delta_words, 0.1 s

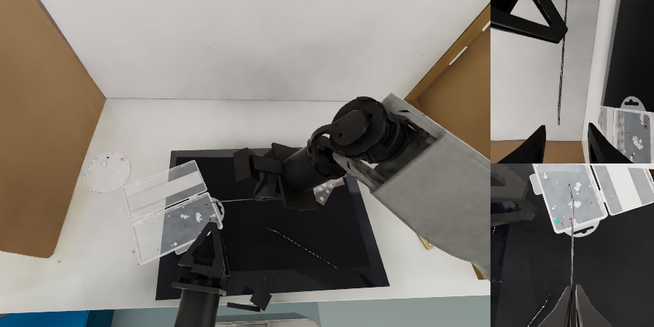R 51 391 142, -50 86 -6, -12 0 99, 5. L -29 409 81, 14 5 99, 8 99 -6, 34. Camera 508, 6 88 47, 100 -6 0

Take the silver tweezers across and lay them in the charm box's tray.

R right 1 down 1 near 1 tipaway 0 close 5 L right 22 up 1 away 24 tipaway 3 cw 2 tipleft 4 open 2
